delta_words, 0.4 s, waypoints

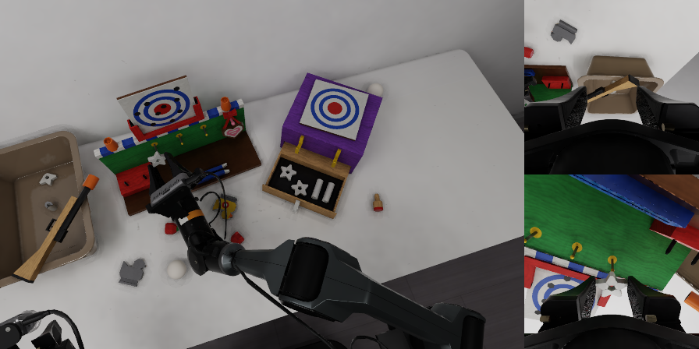R -217 658 301, -50 -5 87, -81 39 -44, 40. L -343 558 -34, -30 79 54, -89 -2 -45, 55. Camera 767, 0 92 39, 100 0 0

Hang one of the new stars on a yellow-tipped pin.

R left 1 down 3 away 4 tipaway 0 close 6 L tipaway 0 open 1
